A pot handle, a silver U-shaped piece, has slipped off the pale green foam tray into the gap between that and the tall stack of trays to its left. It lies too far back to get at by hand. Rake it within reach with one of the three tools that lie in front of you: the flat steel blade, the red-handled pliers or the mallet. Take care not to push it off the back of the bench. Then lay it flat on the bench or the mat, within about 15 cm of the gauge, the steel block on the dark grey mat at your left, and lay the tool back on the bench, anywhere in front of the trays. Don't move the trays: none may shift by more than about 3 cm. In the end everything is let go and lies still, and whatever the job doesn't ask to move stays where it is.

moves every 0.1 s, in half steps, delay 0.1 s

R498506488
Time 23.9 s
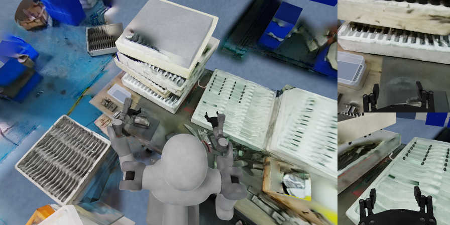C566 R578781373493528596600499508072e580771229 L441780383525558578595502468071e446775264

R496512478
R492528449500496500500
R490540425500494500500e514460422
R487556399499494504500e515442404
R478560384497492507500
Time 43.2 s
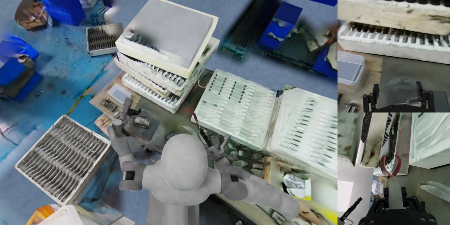C566 R556783345464519591539592497023e633734237 L441780383525558578595502468071e446775264

R500462640509514515490
R513476644495514507490
R523482644484516501490
R531486643477516496490
R530488641473518495490
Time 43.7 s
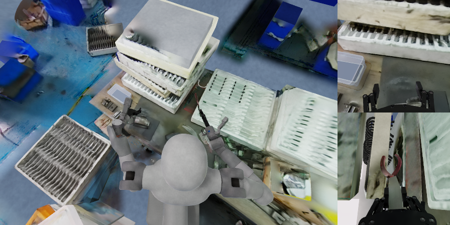C566 R559780379475522594532594486023e620755251 L441780383525558578595502468071e446775264

R531492643471520495490e440532627
R520494643470520502490e428522638
R520498643469522506490
R516502639467524508490
R513504636465524511490
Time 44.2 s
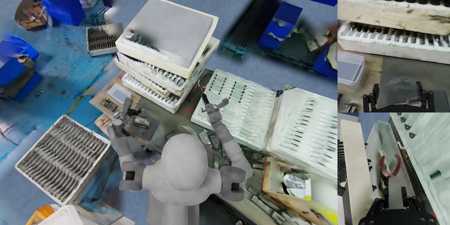C566 R568785413494552585527583451023e605760283 L441780383525558578595502468071e446775264

R505500615471520509490
R503496595477516508490
R500498563485510505490
R499496541491506504490
R499498518
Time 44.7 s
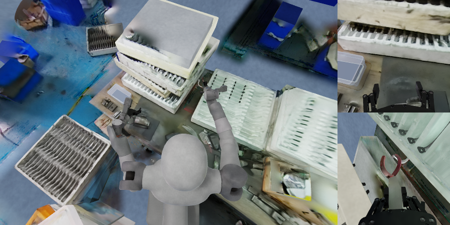C566 R571788436502569572513571431023e588747309 L441780383525558578595502468071e446775264

R497496507
hold
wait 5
R500504502499506504490
R501506506498514511490
R500512512498526523490
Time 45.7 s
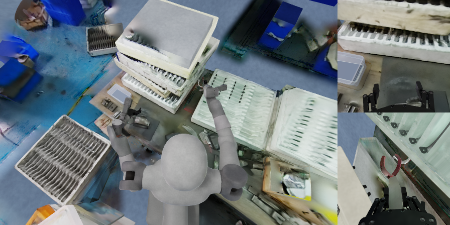C566 R571788437502571571508570429023e585744312 L441780383525558578595502468071e446775264

R499514518496536531490
R497526515495530527490
R494528513498522521490
R498534502498512513490
R497532496
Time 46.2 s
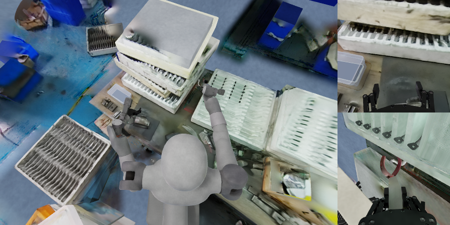C566 R571794441504573568476567430023e578742315 L441780383525558578595502468071e446775264

R487520476
R477514455
R473512442
R474512436
R465514423e534554445
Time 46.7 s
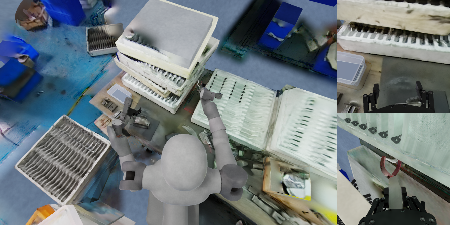C566 R566795433503573568474567430023e580750309 L441780383525558578595502468071e446775264

R460514414500496500490e535552438
R458514408
R458516408500498500490
R455514409502496500490
R454512407
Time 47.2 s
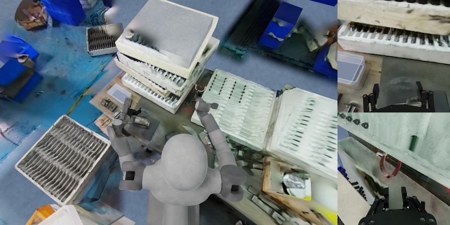C566 R555796412502572569475568431023e586762295 L441780383525558578595502468071e446775264

R454512407500496500490
R453510409
R455512409500498502490
R451510410e493528440
R453512409498496500490e489526439
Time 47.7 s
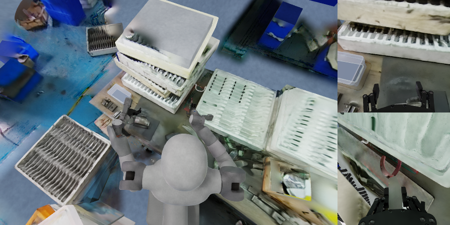C566 R544796391500571571476569431023e588769281 L441780383525558578595502468071e446775264

R446510408
R448510408500496502490
R449508410e479520433
R453510413e468520427
R449510414497498505490
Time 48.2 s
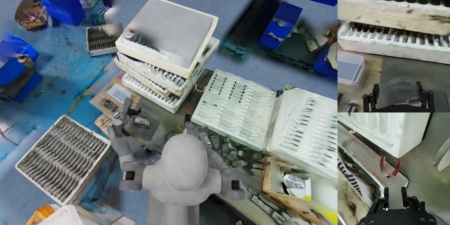C566 R532797369499569572478570432023e585774268 L441780383525558578595502468071e446775264

R461506434
R477504455498496502490e474508450
R494482481502490498490e487504462
R506468489501486496490
R514462501505486495490
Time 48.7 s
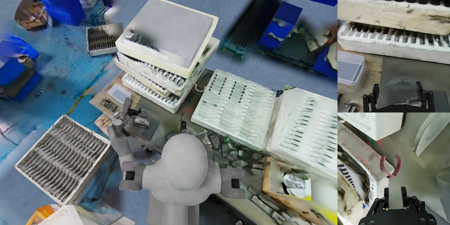C566 R525795358494570571482569430023e581776257 L441780383525558578595502468071e446775264

R515468505505490495490
R509486502502496498490e503500495
R504494501e497502493
hold
hold
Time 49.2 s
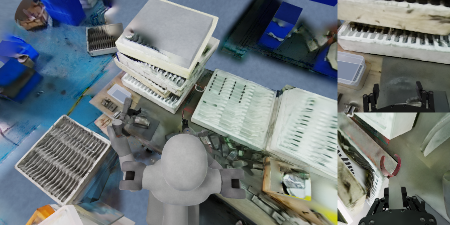C566 R527790359491568573487571431023e583775258 L441780383525558578595502468071e446775264

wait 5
R506498511
R511496524498502500490
R527490556494508501490
R535484581492512501490
R547474609493514503490
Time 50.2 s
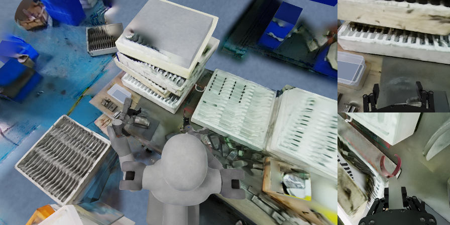C566 R531790365493572569485568428023e582775264 L441780383525558578595502468071e446775264

R551472623491516504490
R561472631493516503490
R559474631493514505490
R563478629493514503490e507444604
R562480627494512503490e513436603
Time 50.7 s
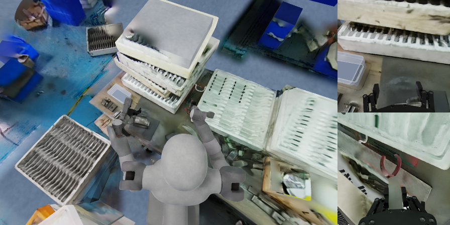C566 R545788394499578562473560424023e577767287 L441780383525558578595502468071e446775264

R572480627496512501490
R572484623494512503490
R558486615495510505490
R555486608497508505490e491404583
R542494586497506505490e494410566
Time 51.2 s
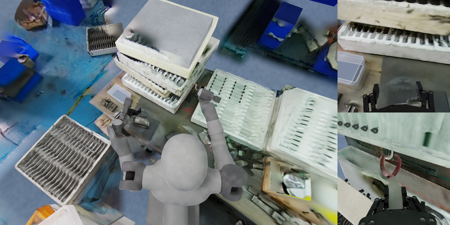C566 R561787423502582557464554424023e576751309 L441780383525558578595502468071e446775264

R541498568498506500490
R517518537
R499532514
R496534501
R496524499
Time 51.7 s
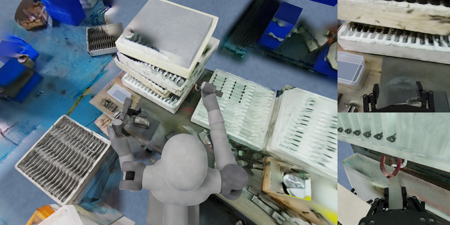C566 R567792435504583556461553425023e574738318 L441780383525558578595502468071e446775264

R492512489
R484504479
R482504471e523532480
R481504465e528532476
R481504455
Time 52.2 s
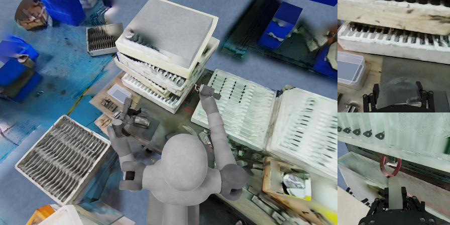C566 R564794430503583556461553425023e576744314 L441780383525558578595502468071e446775264

R474504448
R464508440
R461508434
R459508430502498500490
R459508430
